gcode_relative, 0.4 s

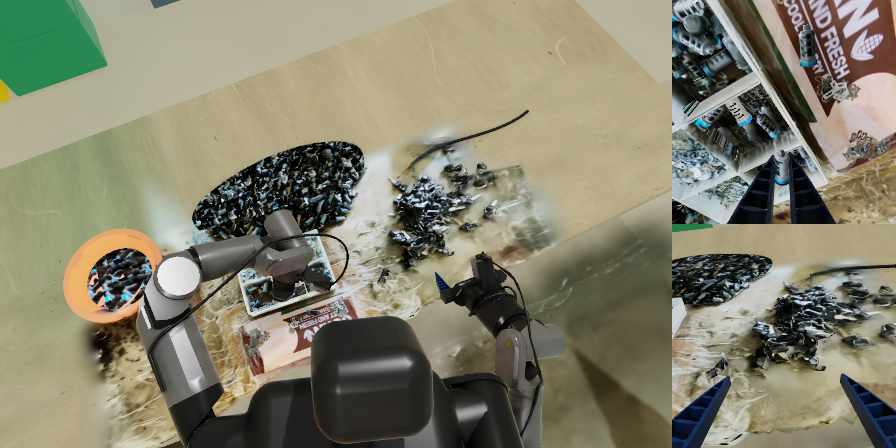R 342 -308 139, 78 24 -57, 26 -96 -4, 101. L 355 142 68, -9 16 -98, -97 22 13, 11. Camera 13 6 1215, 41 -2 -91, -10 -99 -2

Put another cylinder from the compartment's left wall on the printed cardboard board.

T2 G91 G1 X-64.0 Y17.2 Z-29.5 A0.1 B-0.7 C15.4 S0.0
